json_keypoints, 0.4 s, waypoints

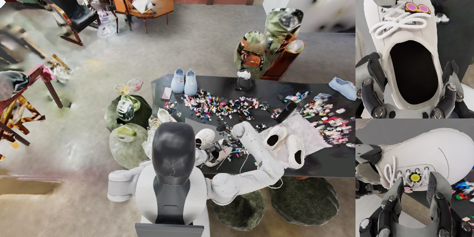R 372 -364 101, -7 29 -95, 49 -82 -29, 40. L 305 -295 61, 31 -64 -70, -90 -43 0, 96. Camera -152 -37 1364, 51 2 -86, 3 -100 0
{"right": {"points": [381.1, -399.0, 215.2, 357.5, -339.1, 109.6, 386.9, -388.1, 92.1]}, "left": {"points": [267.9, -217.8, 145.6, 252.3, -320.2, 61.6, 357.2, -269.8, 61.3]}}

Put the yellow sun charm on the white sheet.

{"right": {"points": [380.3, -396.9, 206.3, 365.5, -352.1, 95.5, 375.3, -368.4, 89.4]}, "left": {"points": [267.9, -217.6, 145.4, 270.6, -311.1, 61.3, 338.9, -278.3, 61.1]}}
